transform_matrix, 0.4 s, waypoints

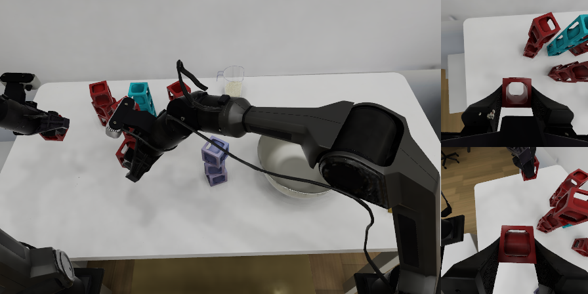R 250 192 160, 15 65 -75, 96 -27 -4, 44. L 346 406 134, 47 -9 -88, -10 -99 5, 45. Camera -123 0 695, 59 2 -81, 1 -100 -2
right matrix: 0.229 0.962 0.148 0.250 0.715 -0.269 0.646 0.192 0.661 -0.042 -0.749 0.160; gripper: 0.044
left matrix: 0.878 -0.101 0.468 0.346 -0.066 -0.994 -0.092 0.406 0.475 0.050 -0.879 0.134; gripper: 0.045

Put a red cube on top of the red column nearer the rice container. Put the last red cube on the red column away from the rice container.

right matrix: 0.527 0.727 0.440 0.365 0.547 -0.686 0.480 0.127 0.651 -0.012 -0.759 0.192; gripper: 0.020
left matrix: 0.864 -0.269 0.425 0.410 -0.222 -0.962 -0.159 0.367 0.452 0.044 -0.891 0.201; gripper: 0.020
